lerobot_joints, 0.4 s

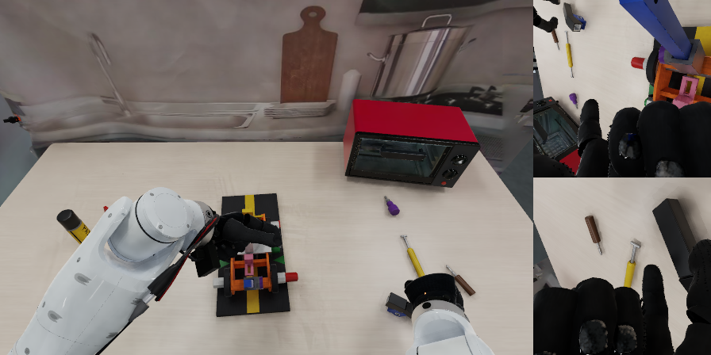R joints -104 -23 50 -126 -89 50 50, 297 -328 68, -3 -5 -100, -88 48 0, 31, tips -9 -133 194, -1 -177 190, -4 -127 90, 6 -125 86, 10 -127 69. L joints 76 -66 -62 -114 28 46 -56, 366 -15 204, -39 -88 -26, 61 -3 -79, 59, tips -47 121 192, -38 192 188, -11 134 94, -1 132 79, 10 126 67. Camera 93 -15 699, 68 1 -73, 0 -100 -2
{"right_j1.pos": -104.1, "right_j2.pos": -22.6, "right_j3.pos": 50.5, "right_j4.pos": -126.0, "right_j5.pos": -89.0, "right_j6.pos": 50.3, "right_j7.pos": 49.9, "right_grip.pos": 35, "right_thumb_x.pos": -9.1, "right_thumb_y.pos": -132.7, "right_thumb_z.pos": 194.2, "right_index_x.pos": -1.3, "right_index_y.pos": -177.3, "right_index_z.pos": 189.8, "right_middle_x.pos": -3.8, "right_middle_y.pos": -127.0, "right_middle_z.pos": 90.3, "right_ring_x.pos": 6.4, "right_ring_y.pos": -125.2, "right_ring_z.pos": 85.7, "right_little_x.pos": 10.3, "right_little_y.pos": -126.8, "right_little_z.pos": 69.3, "left_j1.pos": 76.0, "left_j2.pos": -66.5, "left_j3.pos": -62.1, "left_j4.pos": -113.8, "left_j5.pos": 27.8, "left_j6.pos": 46.4, "left_j7.pos": -56.1, "left_grip.pos": 65, "left_thumb_x.pos": -46.8, "left_thumb_y.pos": 121.0, "left_thumb_z.pos": 191.7, "left_index_x.pos": -38.0, "left_index_y.pos": 192.1, "left_index_z.pos": 188.2, "left_middle_x.pos": -11.0, "left_middle_y.pos": 133.8, "left_middle_z.pos": 94.4, "left_ring_x.pos": -1.4, "left_ring_y.pos": 131.8, "left_ring_z.pos": 79.4, "left_little_x.pos": 9.8, "left_little_y.pos": 125.8, "left_little_z.pos": 67.1}

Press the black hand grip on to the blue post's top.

{"right_j1.pos": -107.0, "right_j2.pos": -27.5, "right_j3.pos": 54.4, "right_j4.pos": -123.1, "right_j5.pos": -94.8, "right_j6.pos": 45.9, "right_j7.pos": 53.5, "right_grip.pos": 38, "right_thumb_x.pos": -8.5, "right_thumb_y.pos": -133.2, "right_thumb_z.pos": 194.0, "right_index_x.pos": -0.8, "right_index_y.pos": -176.6, "right_index_z.pos": 189.5, "right_middle_x.pos": -3.8, "right_middle_y.pos": -127.0, "right_middle_z.pos": 90.2, "right_ring_x.pos": 6.4, "right_ring_y.pos": -125.2, "right_ring_z.pos": 85.7, "right_little_x.pos": 10.3, "right_little_y.pos": -126.7, "right_little_z.pos": 69.4, "left_j1.pos": 76.9, "left_j2.pos": -68.2, "left_j3.pos": -63.6, "left_j4.pos": -113.8, "left_j5.pos": 30.6, "left_j6.pos": 45.4, "left_j7.pos": -58.3, "left_grip.pos": 67, "left_thumb_x.pos": -46.2, "left_thumb_y.pos": 120.8, "left_thumb_z.pos": 191.9, "left_index_x.pos": -37.4, "left_index_y.pos": 191.5, "left_index_z.pos": 188.2, "left_middle_x.pos": -10.9, "left_middle_y.pos": 133.8, "left_middle_z.pos": 94.4, "left_ring_x.pos": -1.5, "left_ring_y.pos": 131.8, "left_ring_z.pos": 79.4, "left_little_x.pos": 9.8, "left_little_y.pos": 125.8, "left_little_z.pos": 67.1}
